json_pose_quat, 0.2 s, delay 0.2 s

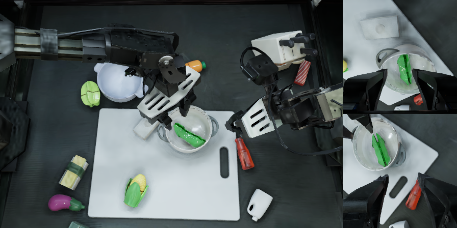R -6 -144 122, 21 47 -86, 53 -79 -31, 42. L 10 -10 86, -22 -11 -97, 70 -71 -8, 41. Camera -225 13 761, 35 -2 -94, -2 -100 1
{"right": {"position": [-0.006, -0.144, 0.122], "rotation": [0.208, -0.932, -0.246, -0.165], "gripper": 0.042}, "left": {"position": [0.010, -0.010, 0.086], "rotation": [0.008, 0.917, 0.379, -0.121], "gripper": 0.041}}

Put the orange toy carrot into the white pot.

{"right": {"position": [-0.016, -0.191, 0.182], "rotation": [0.274, -0.747, -0.528, -0.297]}, "left": {"position": [0.081, 0.015, 0.108], "rotation": [-0.017, 0.995, 0.052, -0.080], "gripper": 0.040}}
